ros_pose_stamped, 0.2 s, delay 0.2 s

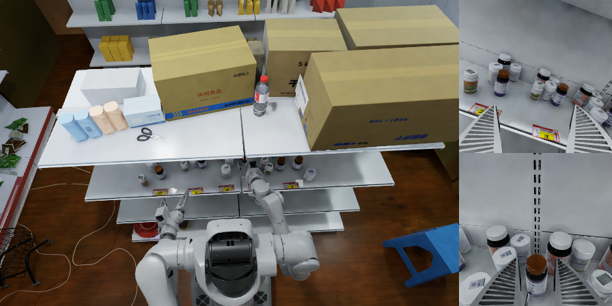R 561 -104 129, 85 15 -50, 17 -99 0, 57. L 341 259 168, 93 1 -37, 13 -94 31, 119. Camera -159 4 1304, 55 -2 -84, -5 -100 -1
right_pose: {position: {x: 0.5609, y: -0.1044, z: 0.1287}, orientation: {x: -0.863, y: -0.073, z: -0.497, w: 0.043}}
right_gripper: {position: 0.0568}
left_pose: {position: {x: 0.3406, y: 0.2594, z: 0.1676}, orientation: {x: 0.814, y: 0.143, z: 0.555, w: 0.094}}
left_gripper: {position: 0.1190}

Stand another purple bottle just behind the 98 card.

right_pose: {position: {x: 0.5794, y: -0.1011, z: 0.1102}, orientation: {x: -0.863, y: -0.073, z: -0.497, w: 0.043}}
right_gripper: {position: 0.0582}
